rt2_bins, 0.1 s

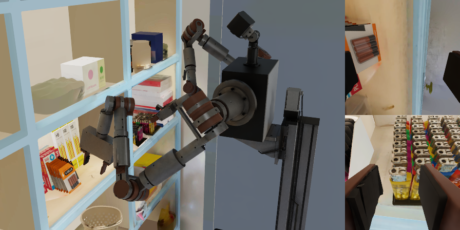R 489 -185 95, 81 8 -58, 11 -99 0, 32. L 459 439 120, 31 -2 -95, -95 3 -31, 72. Camera -332 1594 830, 35 -87 -34, -93 -37 0

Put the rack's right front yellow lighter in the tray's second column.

0 130 128 128 128 128 128 145 128 128 128 128 128 128 1
